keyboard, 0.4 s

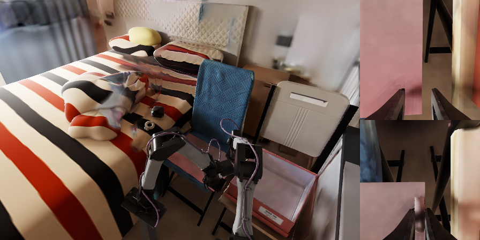R 336 889 753, 24 94 26, 76 -1 -65, 8. L 189 885 584, 24 94 22, 76 -5 -64, 25. Camera 911, 0 60 80, 100 0 0

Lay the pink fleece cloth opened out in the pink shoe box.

R> x8 L> x15
